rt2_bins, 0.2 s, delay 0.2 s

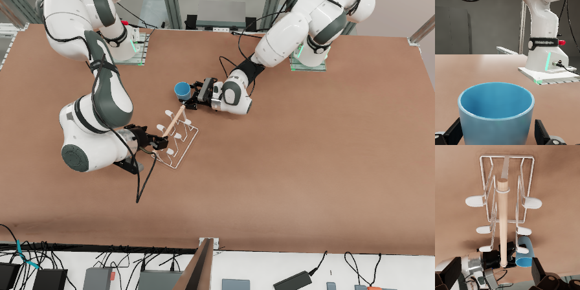R 585 -211 261, -51 26 -82, -43 -90 -2, 88. L 283 -165 66, -32 -93 -20, -95 32 1, 88. Camera 893 18 1030, -33 0 -94, -3 100 1

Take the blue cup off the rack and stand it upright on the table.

0 128 128 128 128 128 128 0 129 131 128 128 128 128 0
